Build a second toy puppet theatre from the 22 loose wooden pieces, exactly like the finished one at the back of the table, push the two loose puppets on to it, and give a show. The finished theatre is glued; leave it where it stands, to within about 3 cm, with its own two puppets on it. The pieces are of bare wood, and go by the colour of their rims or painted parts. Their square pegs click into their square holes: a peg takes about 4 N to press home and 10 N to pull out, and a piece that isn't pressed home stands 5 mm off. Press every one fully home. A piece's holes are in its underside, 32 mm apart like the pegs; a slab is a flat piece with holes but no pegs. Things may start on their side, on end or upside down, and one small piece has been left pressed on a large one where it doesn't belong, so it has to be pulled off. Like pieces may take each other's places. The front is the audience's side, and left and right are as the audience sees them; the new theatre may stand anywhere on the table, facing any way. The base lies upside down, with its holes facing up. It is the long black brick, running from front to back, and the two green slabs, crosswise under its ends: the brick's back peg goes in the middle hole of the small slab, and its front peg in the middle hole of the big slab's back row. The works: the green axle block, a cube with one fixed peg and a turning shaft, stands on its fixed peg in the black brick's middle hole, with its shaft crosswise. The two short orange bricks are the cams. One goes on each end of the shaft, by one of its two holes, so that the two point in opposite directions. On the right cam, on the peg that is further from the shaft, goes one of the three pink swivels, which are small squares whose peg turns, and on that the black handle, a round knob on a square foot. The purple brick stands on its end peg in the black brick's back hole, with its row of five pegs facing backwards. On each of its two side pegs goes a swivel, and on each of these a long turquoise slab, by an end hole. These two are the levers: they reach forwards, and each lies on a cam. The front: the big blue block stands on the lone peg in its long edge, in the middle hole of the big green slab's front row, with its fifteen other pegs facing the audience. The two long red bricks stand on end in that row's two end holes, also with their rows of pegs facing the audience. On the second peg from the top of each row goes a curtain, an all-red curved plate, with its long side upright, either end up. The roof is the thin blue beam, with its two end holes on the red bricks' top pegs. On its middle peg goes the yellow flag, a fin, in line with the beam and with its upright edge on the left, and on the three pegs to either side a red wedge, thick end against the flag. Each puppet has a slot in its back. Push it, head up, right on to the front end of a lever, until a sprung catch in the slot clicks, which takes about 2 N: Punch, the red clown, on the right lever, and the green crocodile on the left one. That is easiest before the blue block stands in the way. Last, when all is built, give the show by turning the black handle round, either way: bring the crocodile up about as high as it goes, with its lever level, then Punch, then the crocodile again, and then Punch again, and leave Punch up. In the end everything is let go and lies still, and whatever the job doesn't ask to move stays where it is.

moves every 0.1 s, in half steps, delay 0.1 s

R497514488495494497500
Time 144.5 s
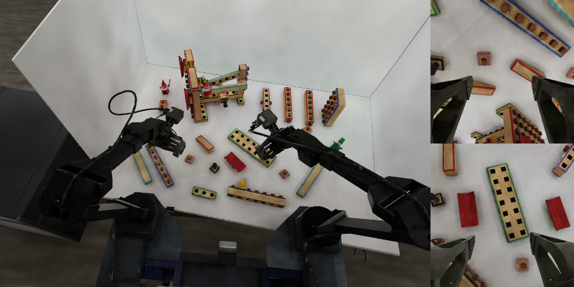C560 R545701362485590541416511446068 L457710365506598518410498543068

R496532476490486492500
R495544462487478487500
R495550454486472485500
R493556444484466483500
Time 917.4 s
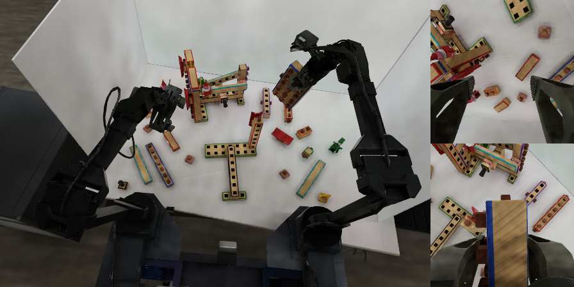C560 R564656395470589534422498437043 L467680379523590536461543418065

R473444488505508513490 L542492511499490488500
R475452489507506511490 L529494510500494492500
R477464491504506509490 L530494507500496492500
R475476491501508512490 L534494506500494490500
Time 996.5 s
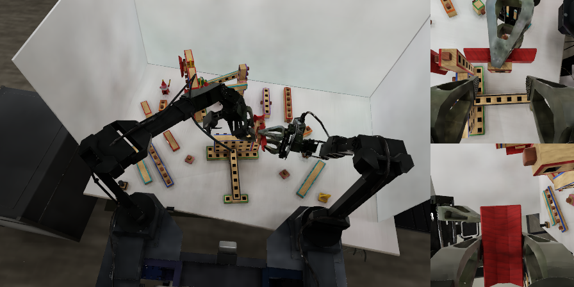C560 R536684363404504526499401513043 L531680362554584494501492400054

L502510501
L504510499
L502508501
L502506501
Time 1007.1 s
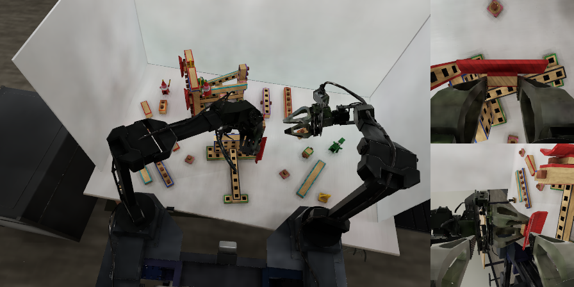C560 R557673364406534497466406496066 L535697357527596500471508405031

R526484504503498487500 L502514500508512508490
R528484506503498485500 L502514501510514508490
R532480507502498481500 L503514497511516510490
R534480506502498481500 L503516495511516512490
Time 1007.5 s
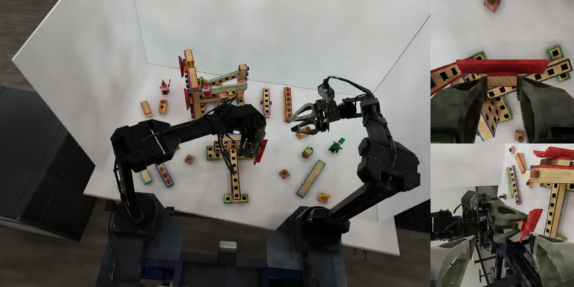C560 R561671365410543495458410494066 L535699357522597504463512408031

R530482505502498483500 L501516498511514510490
R528482506502500483500 L502514500511516510490
R532482505502502483500 L502514500511516510490
R534480506504502481500 L502514500511516510490
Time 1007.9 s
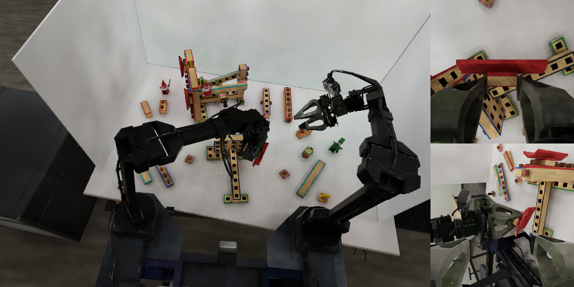C560 R566668365415552493448415493066 L535701356518598508455515412031

R534478506504502483500 L502512500511516510490
R532480507502502483500 L504514501512516509490
R532480505502502481500 L504512501512516509490
R532480505502504481500 L504508501510516508490
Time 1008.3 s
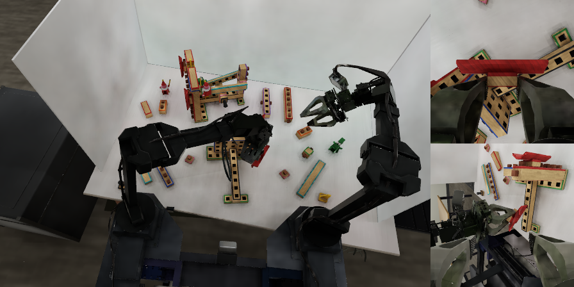C560 R571666366421561493439421493066 L535703355514598513447518417031

R532476505502504483500 L506512501511516510490
R534476504502504483500 L505512503512514509490
R534478504502504483500 L506510499512516507490
R525484502503504487500 L502508501508512506490
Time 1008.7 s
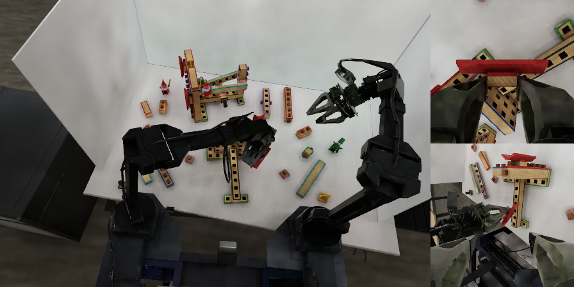C560 R576663366428569493431428493066 L536704355511598517440520423031

R523482503501506487500 L502510500508512508490
R525478502503508485500 L501510504508512508490
R529476501502508483500 L504510501511514510490
R533476502502508483500 L506508499512516509490
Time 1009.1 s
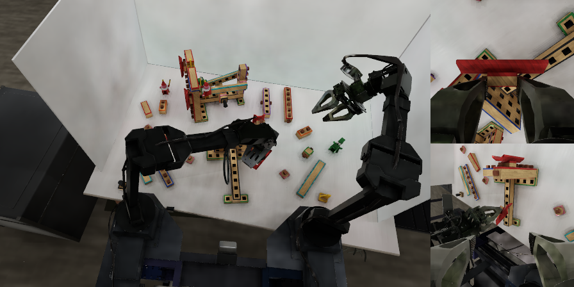C560 R580660366435575495425434495066 L537706355509597521434521428031

R533476502502506483500 L508506500512516507490
R525480502503506487500 L504508501508512506490
R525480500503508487500 L504506501508512506490
R527476500503508485500 L507506503510514508490
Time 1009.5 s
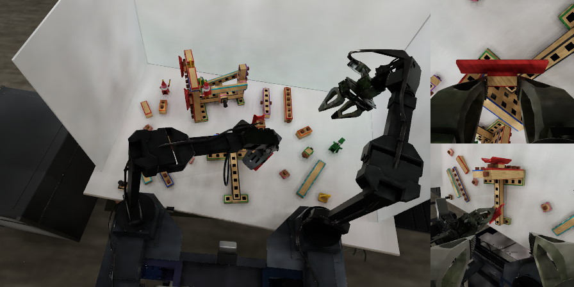C560 R585657366442581497419442497066 L537706354507596526429522434031

R531474499503510485500 L507506503512516509490
R531476499502510483500 L510506500512518507490
R533476499502510483500 L508506500512516509490
R523480501504508489500 L506506501510512506490
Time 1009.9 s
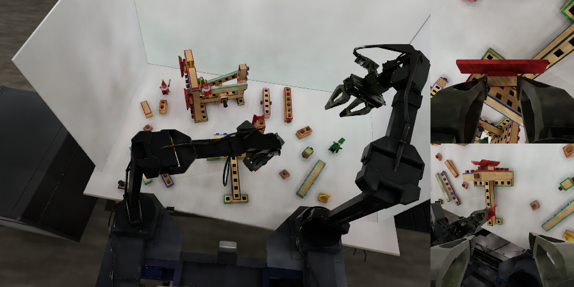C560 R589654366449586499414449500066 L539707354505595531423523441031

R522480499504510489500 L508504500510514506490
R527478500503512485500 L511504502510514508490
R531476499502512483500 L509504502512516509490
R532476497502514483500 L513502501514518509490
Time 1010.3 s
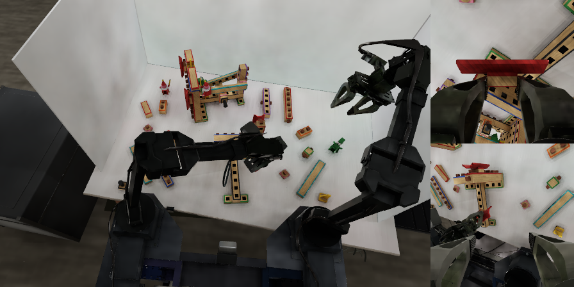C560 R593651365456590501410456505066 L540708354505594535418524448031

R530478497503512485500 L510502500512516507490
R530478495504514483500 L513502501514518507490
R532482495504518481500 L515502501516520509490
R533480492505520478500 L518502498519524510490
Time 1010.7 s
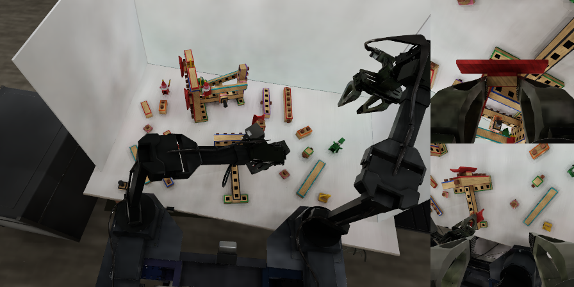C560 R597648364465594504407465511066 L542708353504591541413524457031

R527484494506516482500 L514504497514520509490
R527496494506518482500 L518504498516520509490
R528506489505522478500 L519502504519522510490
R528514487503522479500 L523500501521524511490
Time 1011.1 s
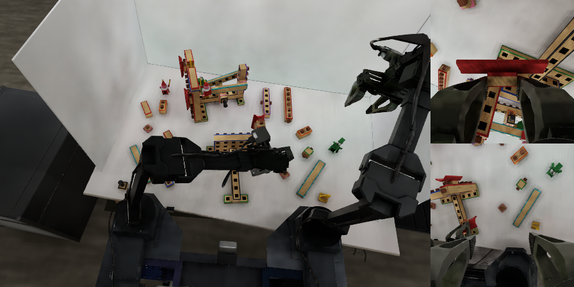C560 R601646362477597509405476520066 L544708352506587548408523469031

R520524487503516485500 L521500501518520508490
R510532491502512489500 L517500504514516505490
R503536493502510491500 L514500509512514506490
R503536493502508491500 L514500509514514505490
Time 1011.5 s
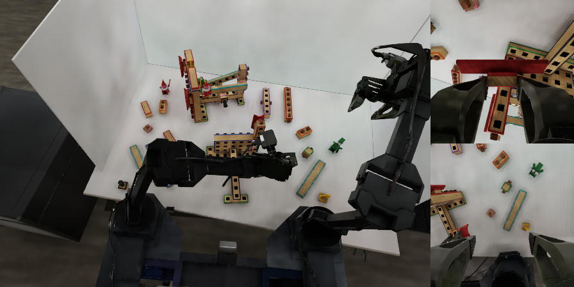C560 R604650359488599512405485529066 L547708352508583555404522481031

R503534495503508493500 L516498509514514505490
R503536493503508493500 L516498507513512503490
R503536493503506493500 L514502505511510504490
R499534494503504493500 L514502509511510504490
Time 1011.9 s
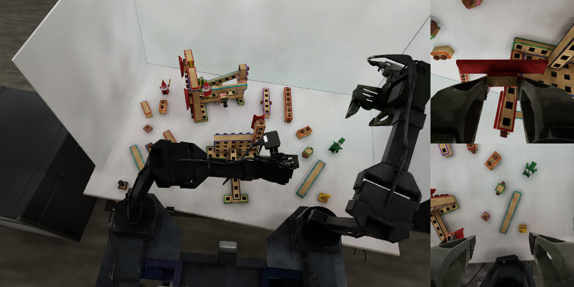C560 R605655358493599514406489532066 L549708353510580559403521488031

R498536492501504494500 L515502511511510504490
R496538493 L517498512513510501490
R496538493501504496500 L517496512513510501490
R496538493501506496500 L517498512513510501490
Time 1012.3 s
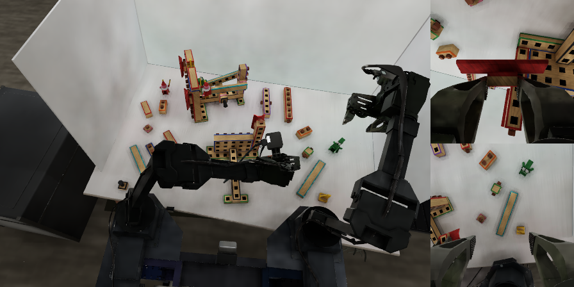C560 R605661356496599515406492534066 L551709355512577563402520494031

R497536495501504496500 L517498512513510501490
R498536492501504496500 L519498510511510502490
R499536494 L515500511511508502490
R498536492501502498500 L516500515511508502490
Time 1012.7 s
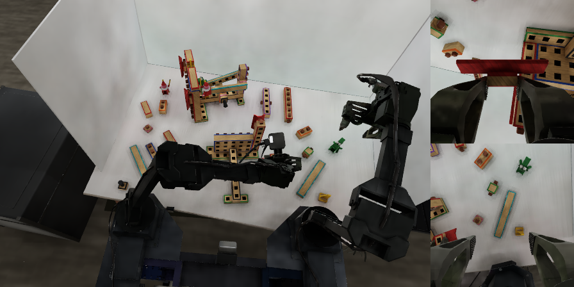C560 R604666354499599515407494536066 L553709356514573566402520500031

R498536492501502496500 L519498518513510501490
R498538492 L516500523513508501490
R496538491501502496500 L514500525512508499490
R498538490 L517498527512508499490
